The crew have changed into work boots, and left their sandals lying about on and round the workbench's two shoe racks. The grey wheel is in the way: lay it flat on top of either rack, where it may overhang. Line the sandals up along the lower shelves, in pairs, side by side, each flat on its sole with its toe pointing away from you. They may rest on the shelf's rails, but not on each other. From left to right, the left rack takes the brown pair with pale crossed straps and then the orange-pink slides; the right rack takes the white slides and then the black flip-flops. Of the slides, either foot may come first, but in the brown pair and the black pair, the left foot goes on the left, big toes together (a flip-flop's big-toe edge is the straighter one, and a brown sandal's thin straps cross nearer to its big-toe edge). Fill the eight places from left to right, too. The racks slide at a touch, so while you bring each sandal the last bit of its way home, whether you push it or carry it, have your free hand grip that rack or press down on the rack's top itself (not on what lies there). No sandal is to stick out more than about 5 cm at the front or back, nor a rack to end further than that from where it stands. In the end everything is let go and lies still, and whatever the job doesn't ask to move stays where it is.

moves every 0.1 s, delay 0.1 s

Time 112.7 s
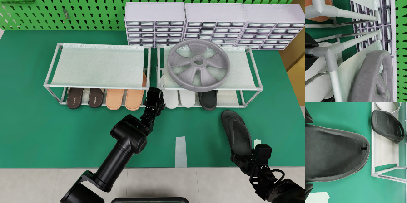C562 R606733311501564577600499499094e632629221 L511708372525538589596501473012e449682251

hold
hold
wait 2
R497493501505502499490
R496487500508504497490
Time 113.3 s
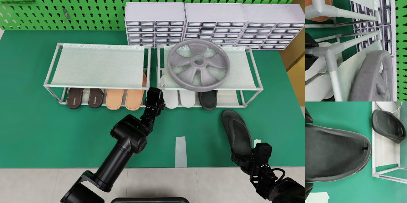C562 R607731312502561579600499498094e632630222 L511708372525538589596501473012e449682251

R492492495510505497490
R491496495511506496490
R493503494506504498490
R497505495
